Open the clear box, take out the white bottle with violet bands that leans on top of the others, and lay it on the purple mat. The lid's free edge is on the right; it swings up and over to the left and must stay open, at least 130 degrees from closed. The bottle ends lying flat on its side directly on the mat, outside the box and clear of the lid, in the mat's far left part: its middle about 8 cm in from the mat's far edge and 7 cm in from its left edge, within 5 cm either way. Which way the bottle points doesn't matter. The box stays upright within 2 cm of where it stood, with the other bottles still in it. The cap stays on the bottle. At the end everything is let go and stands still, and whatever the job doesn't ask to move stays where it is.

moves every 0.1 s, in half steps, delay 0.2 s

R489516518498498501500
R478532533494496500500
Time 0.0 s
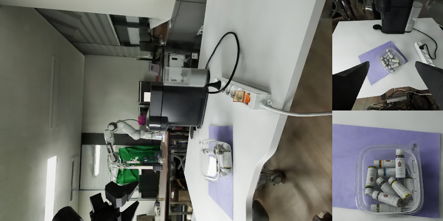C506 R342494236447565554570498571086

R464552552489492501493
R457560565487490503493
R453566570487492503494
R452564567489492503500
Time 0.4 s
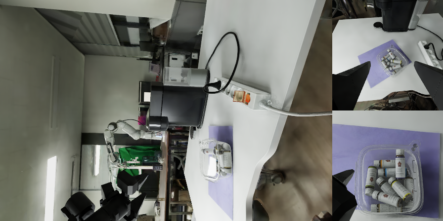C506 R335504245444568547567505574076

R450564565489490503494
R450566565487490503500
R449568562487490503494
R449568562487492503500
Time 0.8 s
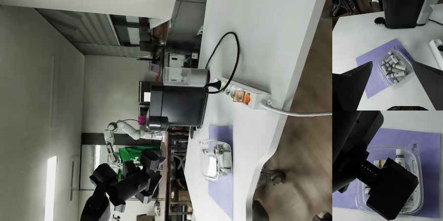C506 R326518259441572537563513577072

R448566560487492503494
R446568559487490503500
R442568552487490503495
R439572547487490503495
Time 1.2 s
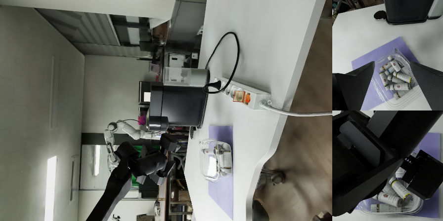C506 R315533270438574526558521579066

R450558531491494502500
R459542520494496500500
R477520508
R493504504
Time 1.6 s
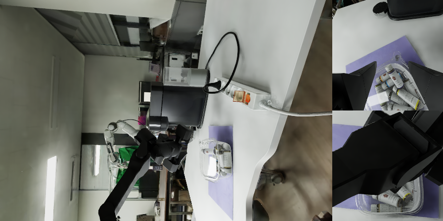C506 R306546277436575518554527580059

hold
hold
hold
hold
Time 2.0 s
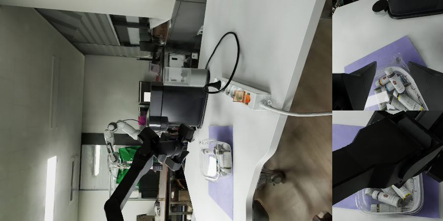C506 R305547278436575517554528580059

hold
R486516506
R474534511501498502500
R470536510
R473532507
R479520502
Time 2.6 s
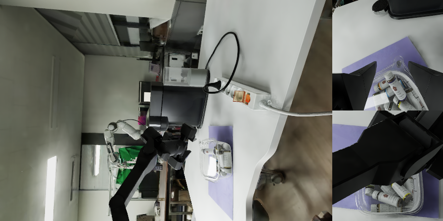C506 R301552279435575517552528581059

R482516499
R487510496
R490502497
hold
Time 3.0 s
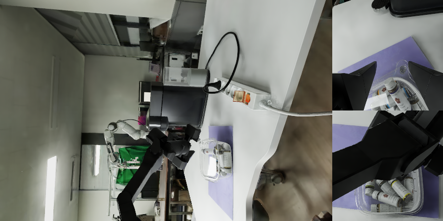C506 R297555279435574517553528580059

hold
hold
R499502498
hold
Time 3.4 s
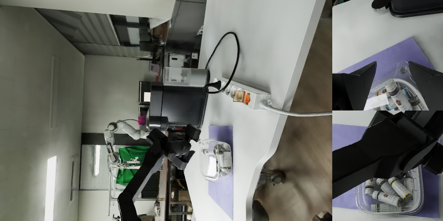C506 R297555279435574517553527580059

R501494498
R499488496
R502476494
R502468494499500498500
R499456489495498495500
R500446485496498493500
R499440473494496492500
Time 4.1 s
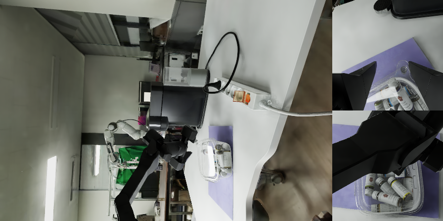C506 R297551278436575516553528580059

R500434465494496490500
R499432454498492491494
R499430446504490493494
R501442432510480488484
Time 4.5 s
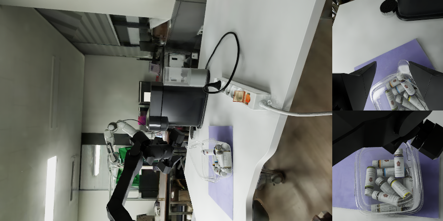C506 R296537271441580511552527581058

R501446421515470483493
R501458409521460477485
R501466401523456471495
R501486417520464472492
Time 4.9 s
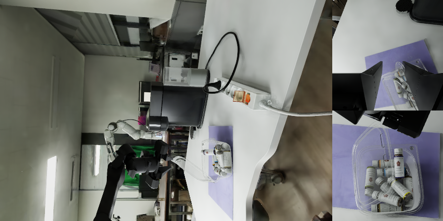C506 R296526255448585507537515592038

R503498438517472476500
R504506449515478477500
R505508447515478477500
R494518427522468488500
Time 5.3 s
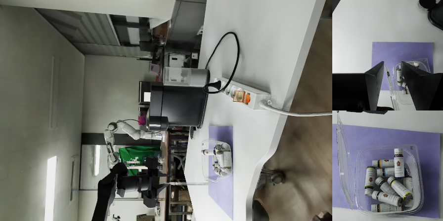C506 R296524241463592508516498599031

R488532411530460496500
R481548412531460500500
R482558418529462502500
R486572432522472504506
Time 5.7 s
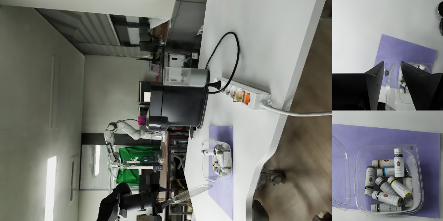C506 R294530224464592515489480597031

R486584438517478505506
R488594453512486503505
R491600466508490502500
R497600482
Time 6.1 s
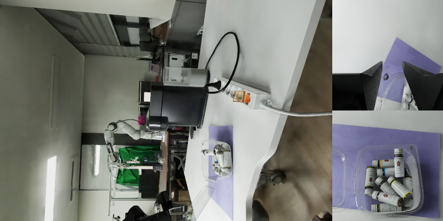C506 R292547211459589520474468591036

R498592493
R499570504
R498556508
R501528502500500500512
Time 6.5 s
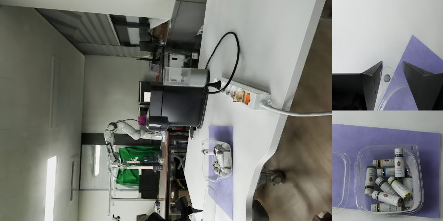C506 R292565208458589520472467590036

R500508492500500500512
R500500494500500500506
hold
hold
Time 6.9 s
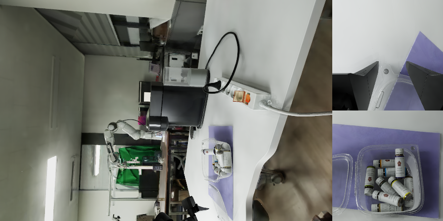C506 R291569207458589520472467590050

hold
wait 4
R507474504496504501500
R515448506493506502500
R526426532490510506500
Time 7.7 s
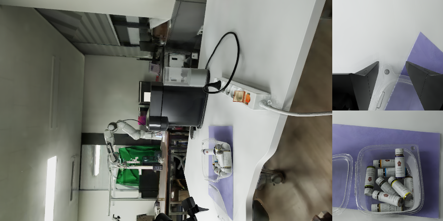C506 R292567208458589520472467590049

R535422553486512504500
R540430578484514504495
R540442588486512506495
R542462595486512506500
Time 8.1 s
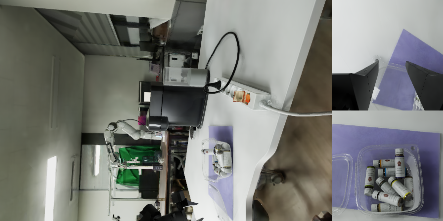C506 R298552218457589515482475595046

R540468601488512505500
R539480605486512504500
R537486604486512504500
R537496606486512504500
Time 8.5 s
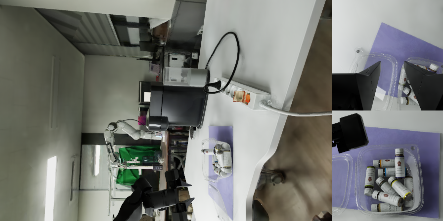C506 R306546238455589511491483598043

R535500605486512506500
R533516605486512506495
R532524607486512504495
R519536580489510503495
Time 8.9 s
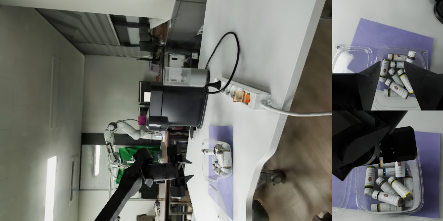C506 R313546259452588506501494600042

R513542558491508504500
R505528526495504503500
R500506508
hold
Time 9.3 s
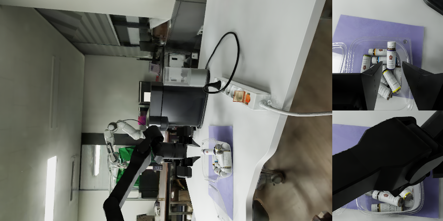C506 R316554272451587503506500600036

hold
hold
hold
hold
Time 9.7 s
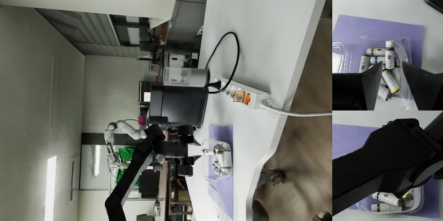C506 R316553272450587503506500600036

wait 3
R486522498
R474546495
R469554498
R473550501
R482532503
R487522503
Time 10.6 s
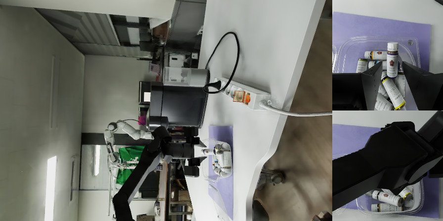C506 R311561271450587503506500600036

R493510502500502500494
R498504501500502500494
R500502500500502500481
R500504500500500500489
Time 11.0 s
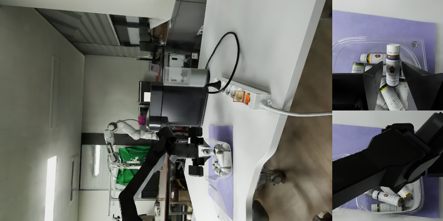C506 R309565271450587503507500600027

R500502500500500500493
R500500500502500499495
R500502500500500500495
R499500502500500500495
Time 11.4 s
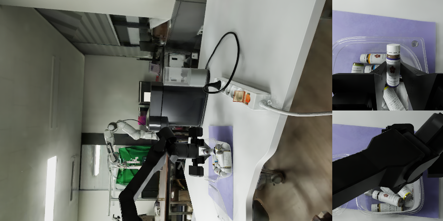C506 R309565271451587504507500600021

R500500500500500500505
hold
hold
hold
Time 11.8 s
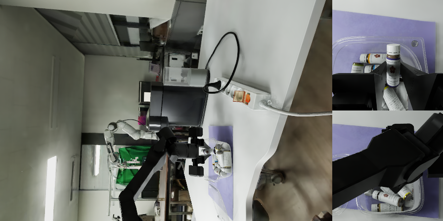C506 R309566271450587504507500600021

hold
R502480499499504498508
R504460499499508496500
R497420489498514493500
R493392481496518491500
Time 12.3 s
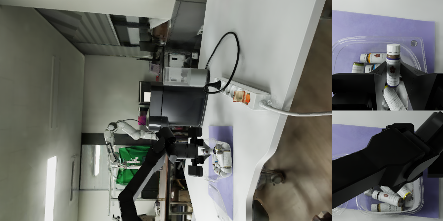C506 R310562271452588504510500600021

R469400454497520489500
R450422434496520491500
R430462416494520490500
R427490413494520490500
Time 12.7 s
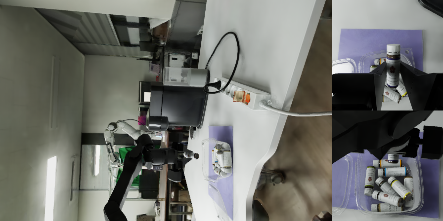C506 R304544263460591509522501597021

R426524415495520488500
R430546418495520488500
R443574436495522488500
R454592450497522489500
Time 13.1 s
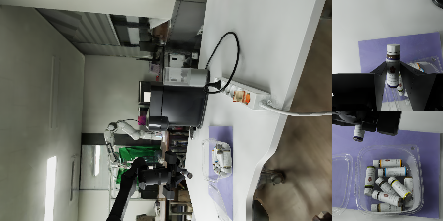C506 R289547246469594510535502594021

R473588471496518491500
R487578486496514493500
R497542497499506496500
R498514499
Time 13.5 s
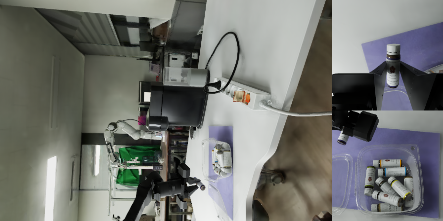C506 R283563239477597512547501588021

hold
R498496501
hold
hold
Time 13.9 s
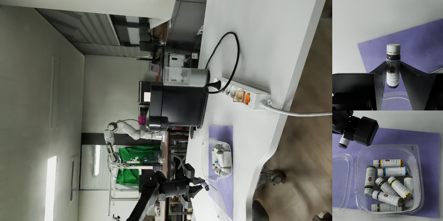C506 R283565239478597512548500588021

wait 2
R498514501498500501509
R495532503
R495534503
R495526503
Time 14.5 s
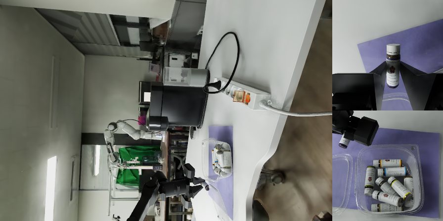C506 R283568239477597512548500588022

R495518503
R495514503
R497510503
R498508501
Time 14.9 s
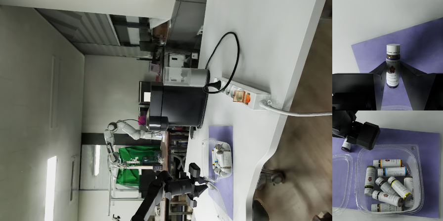C506 R282572240478597512548500588022

R498506499
hold
hold
hold
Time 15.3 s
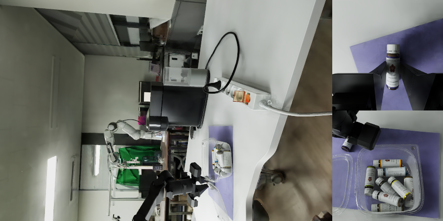C506 R281573240477597512548500588022

hold
R500500500500500500514
R500498500500500500509
R502496499500500500513
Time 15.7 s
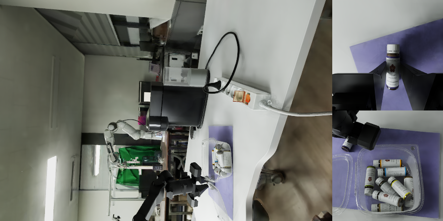C506 R281573240478597512548500588027

R501490498500500500506
R507472498500500500507
R510454494
R512422493501500504500
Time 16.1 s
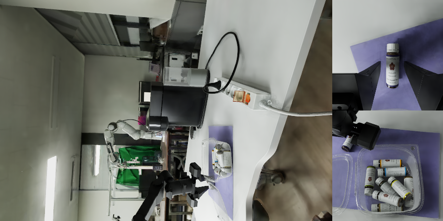C506 R282571240478597512548500588043

R514398494504500507500
R512404495504502507500
R507422496505502505500
R504460499
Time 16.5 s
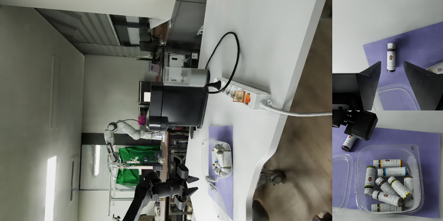C506 R283556238474596513548501588042

R502486501
hold
hold
hold
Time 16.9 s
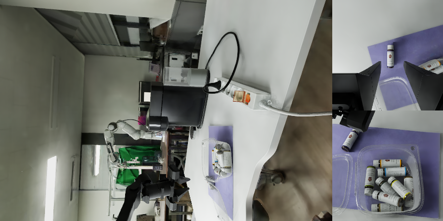C506 R284548238473595515548500588042

hold
hold
hold
hold
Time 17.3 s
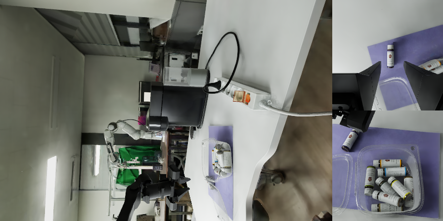C506 R284549238473595515548500588042

hold
hold
hold
hold
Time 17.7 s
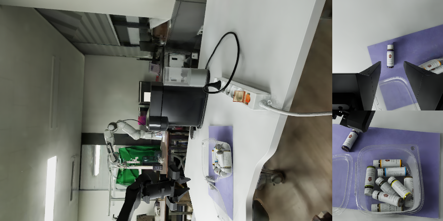C506 R284549238473595515548500588042

hold
hold
hold
hold
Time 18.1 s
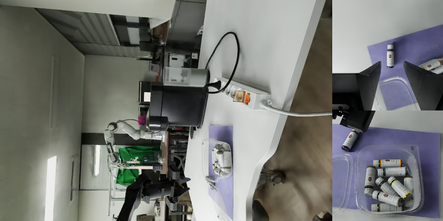C506 R284549238473595515548500588042

done
